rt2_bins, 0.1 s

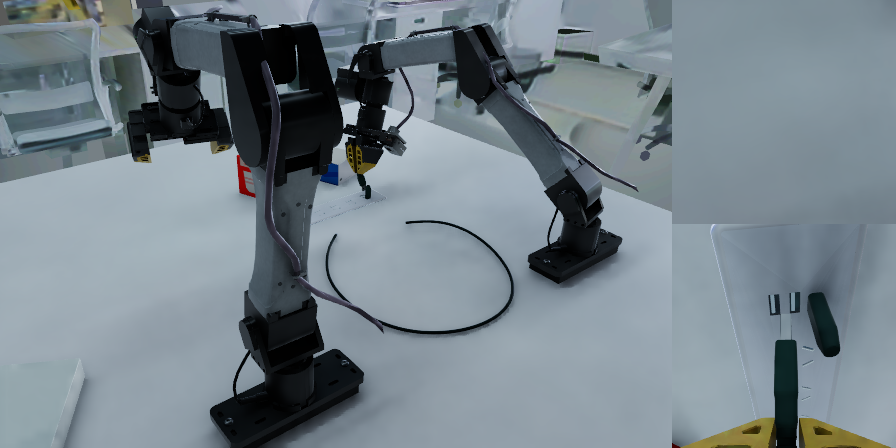R 440 -151 69, -12 35 -93, -99 1 13, 7. L 365 274 234, 56 -15 -82, -27 -96 0, 94. Camera -492 598 589, 71 -52 -48, -59 -81 0

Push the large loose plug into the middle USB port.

0 127 129 127 128 130 128 255 128 128 128 128 128 128 0
